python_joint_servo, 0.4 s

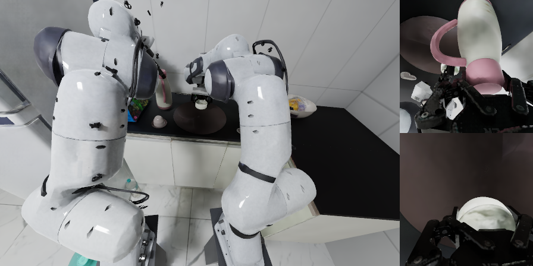R joints 12 38 -8 -86 5 123 11, 708 -147 43, 0 0 -100, 18 98 0, 85. L joints -25 34 36 -75 -53 105 87, 751 101 247, 18 -51 -84, 94 34 0, 62. Camera -114 8 611, 69 -14 -71, -13 -99 7
right.servo_j([0.209, 0.655, -0.139, -1.497, 0.093, 2.147, 0.186])
right.gripper.move(0.085)
left.servo_j([-0.437, 0.586, 0.636, -1.309, -0.933, 1.827, 1.519])
left.gripper.move(0.062)

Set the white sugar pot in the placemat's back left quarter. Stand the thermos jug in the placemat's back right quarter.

right.servo_j([0.254, 0.725, -0.123, -1.377, 0.089, 2.096, 0.257])
right.gripper.move(0.044)
left.gripper.move(0.021)
